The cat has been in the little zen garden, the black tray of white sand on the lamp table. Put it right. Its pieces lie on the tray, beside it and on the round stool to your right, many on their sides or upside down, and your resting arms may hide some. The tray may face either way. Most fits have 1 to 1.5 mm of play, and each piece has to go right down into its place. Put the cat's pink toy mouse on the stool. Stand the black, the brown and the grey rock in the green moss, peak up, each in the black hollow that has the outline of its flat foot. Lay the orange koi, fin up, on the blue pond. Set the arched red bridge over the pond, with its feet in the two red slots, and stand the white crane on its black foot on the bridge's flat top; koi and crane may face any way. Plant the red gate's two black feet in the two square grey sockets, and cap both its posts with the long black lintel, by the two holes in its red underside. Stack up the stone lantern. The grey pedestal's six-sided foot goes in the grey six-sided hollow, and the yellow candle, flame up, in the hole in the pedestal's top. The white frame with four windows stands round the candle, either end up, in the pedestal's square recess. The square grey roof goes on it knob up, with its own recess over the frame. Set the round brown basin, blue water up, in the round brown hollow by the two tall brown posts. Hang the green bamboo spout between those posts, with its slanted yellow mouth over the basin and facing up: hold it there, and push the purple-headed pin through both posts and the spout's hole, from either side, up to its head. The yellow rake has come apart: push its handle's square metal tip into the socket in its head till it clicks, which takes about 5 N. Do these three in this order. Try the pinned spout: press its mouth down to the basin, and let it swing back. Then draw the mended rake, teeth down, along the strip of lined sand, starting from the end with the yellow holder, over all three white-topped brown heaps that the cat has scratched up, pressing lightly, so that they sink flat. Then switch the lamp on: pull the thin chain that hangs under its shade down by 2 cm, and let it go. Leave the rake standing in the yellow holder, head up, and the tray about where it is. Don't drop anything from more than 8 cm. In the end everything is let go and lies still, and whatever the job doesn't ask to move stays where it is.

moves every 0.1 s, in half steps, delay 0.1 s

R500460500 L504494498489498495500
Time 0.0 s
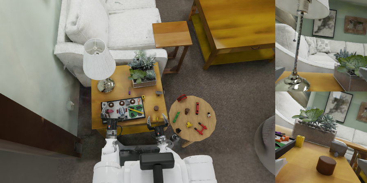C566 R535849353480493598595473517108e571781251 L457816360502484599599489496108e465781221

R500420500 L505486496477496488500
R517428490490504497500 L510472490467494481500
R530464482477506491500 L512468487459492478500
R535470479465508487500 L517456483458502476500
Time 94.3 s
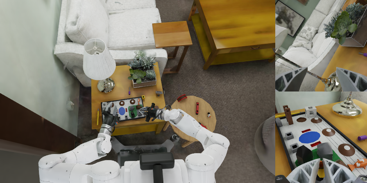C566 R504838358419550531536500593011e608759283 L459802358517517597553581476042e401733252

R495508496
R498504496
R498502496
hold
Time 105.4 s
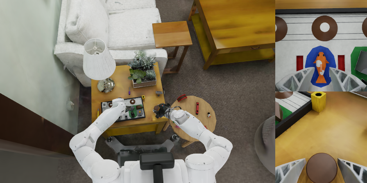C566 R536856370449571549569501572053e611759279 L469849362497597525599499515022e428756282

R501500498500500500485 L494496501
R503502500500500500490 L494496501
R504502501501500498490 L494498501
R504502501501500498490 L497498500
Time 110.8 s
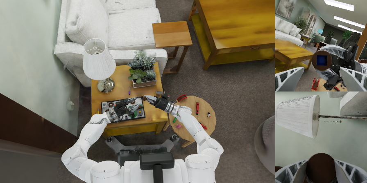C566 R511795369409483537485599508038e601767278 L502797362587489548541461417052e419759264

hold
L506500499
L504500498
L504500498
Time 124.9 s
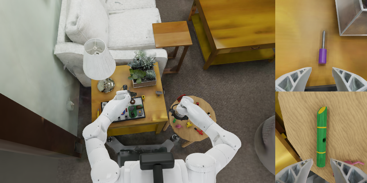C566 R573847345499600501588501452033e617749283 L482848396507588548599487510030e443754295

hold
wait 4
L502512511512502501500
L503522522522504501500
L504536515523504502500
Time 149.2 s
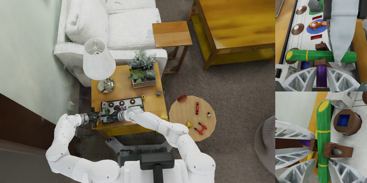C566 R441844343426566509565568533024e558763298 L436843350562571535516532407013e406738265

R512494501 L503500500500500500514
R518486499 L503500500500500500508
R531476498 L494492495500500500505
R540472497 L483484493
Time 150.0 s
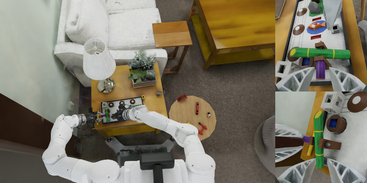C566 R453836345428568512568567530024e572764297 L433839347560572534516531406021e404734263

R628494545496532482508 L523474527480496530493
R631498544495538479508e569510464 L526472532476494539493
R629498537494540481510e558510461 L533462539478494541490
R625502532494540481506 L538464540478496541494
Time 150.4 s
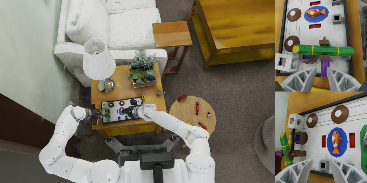C566 R474834353439576524579559515031e585765294 L433837349542588524515520403015e403730263

R625504532493538480507 L534468538476496539489
R626500538495538479505 L532472534475496541492
R626500541495540479507 L524478528480496535500
R624500537495540479505 L523482527484496525500
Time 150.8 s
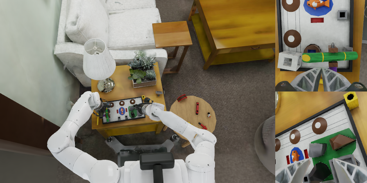C566 R502834362463585537588545485042e594764289 L439832355509599505515504401000e411730280

R624500537495538479500 L507504515492498514500
R623502538494538481500e509500492 L503524510
R625502539495540479500e502500497 L494522498
R623506538495540479500 L496512495
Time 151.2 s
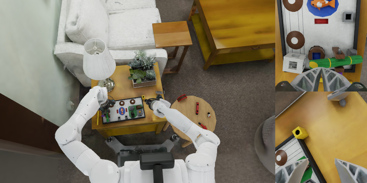C566 R524834369484590541587533463045e597763288 L441832358500600501516501401000e417731288

R617504536495538479500
R623500545495540479500
R620502543497540480500
R620502543497540480500
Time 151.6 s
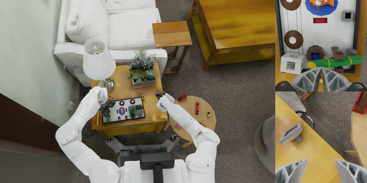C566 R553836378513592538574517435045e596762291 L441833358500600501516501401000e417731288

R616506541495538479500
R615506542495538479500
R598506539497534483500
R581506535498528486500
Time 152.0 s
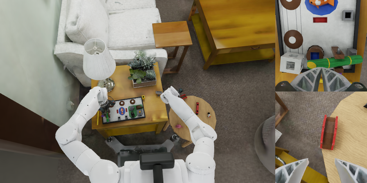C566 R577838385536589529556504417045e592759297 L441833358500600501516501401000e417731288

R554510525499518492500
R534514518501512496500
R514510508
R503502502
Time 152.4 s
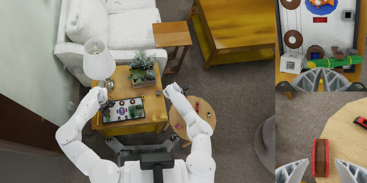C566 R588841389544587523545501411045e587756302 L441833358500600501516501401000e417731288

hold
hold
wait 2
L500510500
L498522499
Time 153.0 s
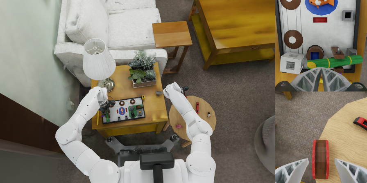C566 R588841390544587523545501411045e586756302 L441833358500600500516501401000e417731288

L500522497
L500518497
L502514501
L500512503
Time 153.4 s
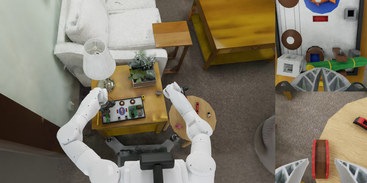C566 R588841390544587523545501411045e586756302 L441837358500600501516501401000e418733288

L500512503
L499512504
L500512503
L500512503
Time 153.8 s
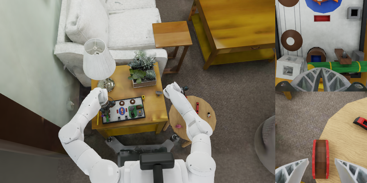C566 R588841390544587523545501411045e586756302 L440840359500600501516501401000e419734289

L500512500
L500512500
L500512500
L500512500
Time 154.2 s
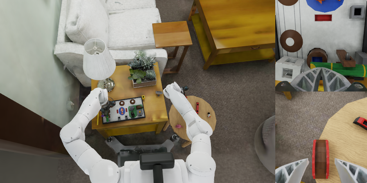C566 R588841390544587523545501411045e586756302 L440842359500600501516501401000e420735290

L501512498
L501512498
L501510498
L500510497
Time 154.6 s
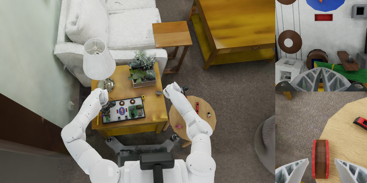C566 R588841390544587523545501411045e586756302 L440844359500600501516501401000e421736290

L500506497
L502504497
hold
hold
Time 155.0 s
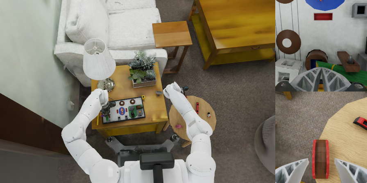C566 R588841390544587523545501411045e586756302 L440845359500600501516501401000e422737291

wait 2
R509520504 L497496520
R517540510 L494492542
R518542509 L490468555
R512530507 L489452552
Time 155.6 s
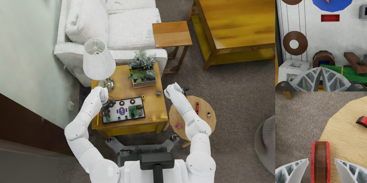C566 R590845391544587523545502411045e585756303 L440845362500600500516500401000e424737293

R507518508 L490454545
R506512505 L494474525
R504510505 L496490509
R502506504 L497498500
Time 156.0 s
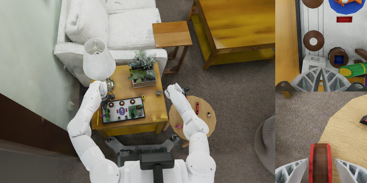C566 R592849392544587523544501410045e581756304 L439838370500600500516500401000e428734297

L497498500
R499498502500498500474 L497498500
R502498501500498500474 L497498500
R503498500500500500485 L496498502
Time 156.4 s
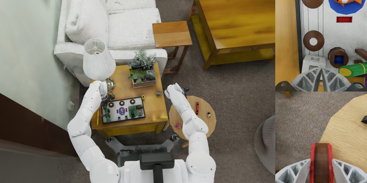C566 R592850392543587523545501411032e581756304 L439838370500600500516500401000e428734297

R506500499501500498490 L497498500
R503500500501500498490
R504500501500500500490
R504492501 L496498502
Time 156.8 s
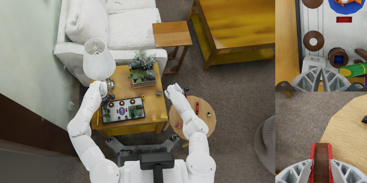C566 R592850392543587523545501411030e581756304 L439838370500600500516500401000e428734297

R504482501 L496498502
R503474502
R504474501
R504478501
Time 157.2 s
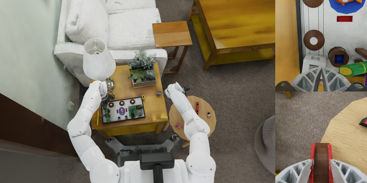C566 R592847392543587523545501411030e583756304 L439838370500600500516500401000e428734297

R506484499
R506486499
R504488498
R503488500
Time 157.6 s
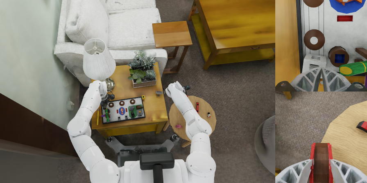C566 R592843392543587523545501411030e585755303 L439838370500600501516501401000e428734297

R503490500
R504490501
R504492501
R504496501
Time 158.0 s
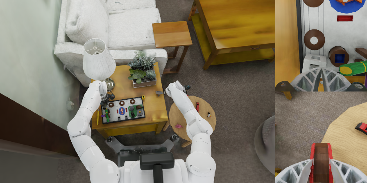C566 R592841392543587523545501411030e586755303 L439837370500600501516501401000e428734297

hold
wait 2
R496484499501488498490 L498500499503512502500
R487470498501474498490 L497502498505524506500
R463464490501458496490 L492504497507538510514
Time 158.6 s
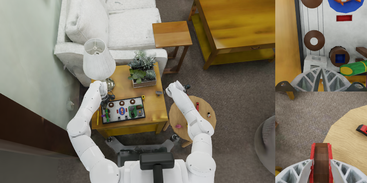C566 R590838392542587526551502414030e589755302 L439838370499600502510502401000e427734297

R449466482502448494490 L492504497511546513510
R425472477502444494490 L494502495511550513517
R422478475502446494490 L493504492511550513509
R410482474501446496490 L492504494512550514515
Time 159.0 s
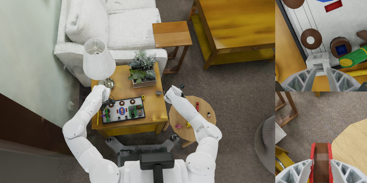C566 R577831390532585541578500438030e598756296 L438838370492599511476509403017e422732293

R410484474501446496490 L492504491511550513511
R409488475501444496490 L493504492509550514516
R408490477502444497490 L492504494509550514511
R408492477502446497490 L496504492511550513516
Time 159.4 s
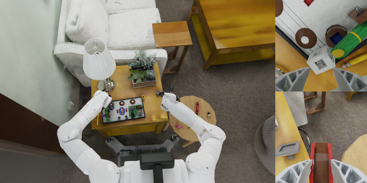C566 R558828385515585551596498473030e602755294 L436839370488596523442512420036e417730289

R406492476501446496490 L493504492511548513511e472496467
R405494477504446495490 L494504491511548513506e473498465
R404492479504446495490 L497508488509550512500
R405496477501446496490 L495508486509550512500
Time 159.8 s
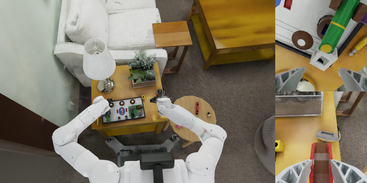C566 R538828379497584554599496513030e603754294 L435839371489593536415510448049e413728283

R401494482502446497490 L494506488511548513500
R400496481504444498490 L494504491511548513500
R400498481502444497490 L496504492508548513500
R403498481502446497490 L493504492507540510500
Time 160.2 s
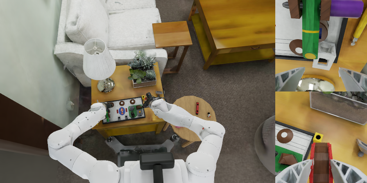C566 R518828374477584549586493551030e601751299 L435840370495588546402504483049e409727279

R400496484504446498490 L495502494507530508500
R400500484504446495490 L494504491502514504500
R401502487504446495490 L498502493
R396504486505444496490e434452556
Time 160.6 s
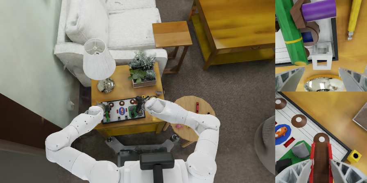C566 R499830369462585537560492580030e594745307 L434840369499587550400499500049e407725276

R398506487505444496490e425452552
R404506489505444496490
R404510489505444496490
R421520486505444496490
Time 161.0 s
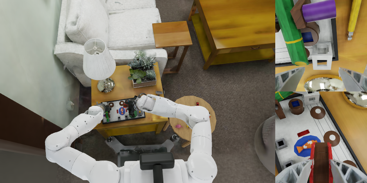C566 R480833364452585521524490597030e579738315 L434840369500587550400499500049e407725276

R431522489505444496490
R458528496504454495490
R471528499504464495490
R485526497502480497490
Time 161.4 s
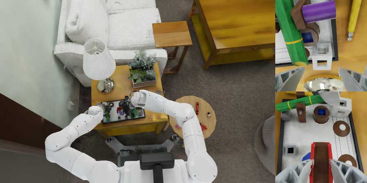C566 R470839362449586505489488599030e563736318 L434840369500587550400500500049e407725276

R492524494500494500490
R498524493
R501524496
R499518494
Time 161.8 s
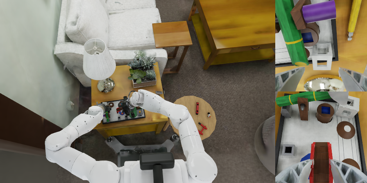C566 R468843363449586503484487598030e557738316 L434840369500587550400500500049e407725276

R498516493
R499510494
R499506494
R500504497
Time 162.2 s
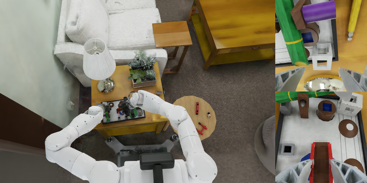C566 R468845362449586503484488598030e556739316 L434840369500587550400500500049e407725276

R500502497
R500502497
R500502497
R500502497
R500502497
R500502497
R500502497
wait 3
R501504498
R502506501501500498490
R502506501
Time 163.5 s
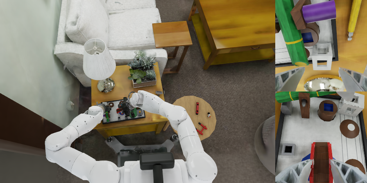C566 R468845362449586502483488598030e556739316 L434840369500587550400500500049e407725276

hold
R500504500
R502504501
R502504501
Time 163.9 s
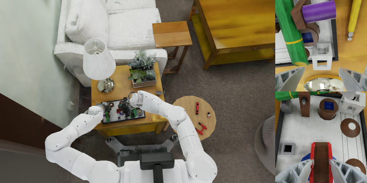C566 R468846362450586503483487598030e555739315 L434840369500587550400500500049e407725276

R499504502
R500506500
R498506499
hold
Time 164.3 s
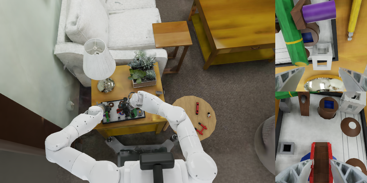C566 R468847362450586503483487598030e555740315 L434840369500587550400500500049e407725276

hold
hold
hold
hold
R500500500500500500514 L499520512
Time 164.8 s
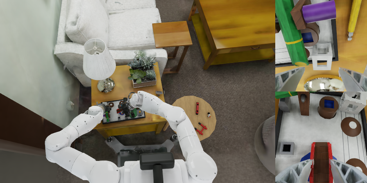C566 R468847362450586503483487598030e554740315 L434840369500587550400500500049e408726276

R500500500500500500507 L499540524501502498500
R506490499 L502546524
R511482498 L499540519
R522468504 L501526513
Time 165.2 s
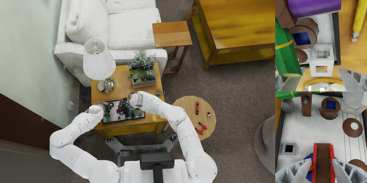C566 R468847361450586502483487598036e556739315 L434846373501586550400501501049e410729280

R526458509 L501518508
R519468511 L502510504
R510484510 L502506501
R504496505 L503502500
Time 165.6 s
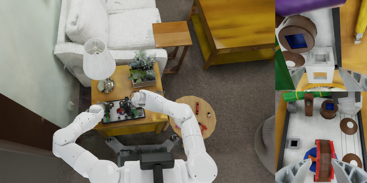C566 R472841361450586502483487598036e562736318 L434849374501586550400500501049e412730282

R500498503 L504502501500500500473
R501498506 L504502501500500500473
R500496503 L504502501500500500485
R499496502 L503502500500500500491
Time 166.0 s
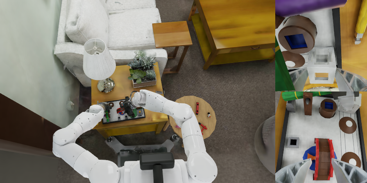C566 R472841362450587503483487598036e562736318 L434849374501586550400500501033e412730282

L503502500500500500491
R501498506 L503502500500500500490
R501498506 L503492500
L503484500
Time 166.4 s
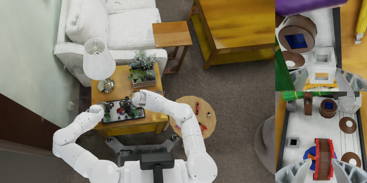C566 R472841362450587503483487598036e562736318 L434849374501586550400500501033e412730282

R497496500 L499476502
L496472505
L499474504
L499480504
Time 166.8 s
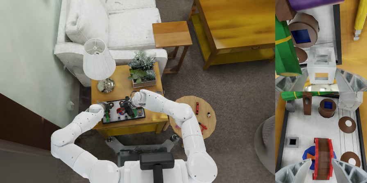C566 R472841362450587503483487598036e562736318 L434846374501587550400500501033e411729281

L498484503
L498484503
L498484503
L498484503
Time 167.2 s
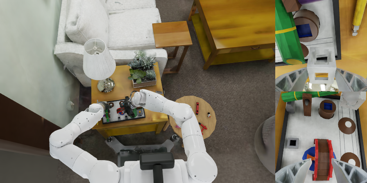C566 R472841362450586503483487598036e562736318 L434843374501587550400500501033e410727280

L498486503
L498490503
L498494503
L496498502
